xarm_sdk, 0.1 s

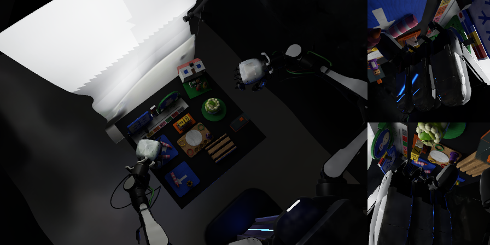R 407 -290 161, -43 44 -79, -71 -70 0, 25, tips 40 97 67, 43 46 72, 23 74 5, 38 72 -9, 49 71 -26. L 467 161 34, -46 -52 -72, 72 -69 3, 11, tips 35 -91 72, 34 -52 73, 17 -76 7, 31 -76 -4, 42 -79 -24. Camera 215 248 1392, 21 -19 -96, -68 -74 0
right.set_servo_cartesian([406.8, -290.0, 161.1, 179.9, 38.1, -45.5])
right.set_gripper_position(226)
right.move_thumb(40.5, 96.5, 66.9)
right.move_index(43.1, 45.8, 72.4)
right.move_middle(23.1, 74.3, 4.5)
right.move_ring(38.1, 71.8, -9.5)
right.move_little(49.4, 70.5, -26.0)
left.set_servo_cartesian([466.7, 161.1, 33.6, 177.7, 43.8, 44.9])
left.set_gripper_position(102)
left.move_thumb(34.5, -91.1, 71.8)
left.move_index(34.5, -52.1, 73.0)
left.move_middle(17.2, -76.4, 7.4)
left.move_ring(31.0, -75.6, -3.7)
left.move_little(42.3, -79.5, -24.2)

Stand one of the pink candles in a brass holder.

right.set_servo_cartesian([406.7, -289.8, 161.1, 179.9, 38.1, -45.3])
right.set_gripper_position(256)
right.move_thumb(40.5, 96.2, 66.9)
left.set_servo_cartesian([459.9, 134.7, 51.6, 171.7, 39.1, 33.9])
left.set_gripper_position(0)
left.move_thumb(34.5, -91.2, 71.8)
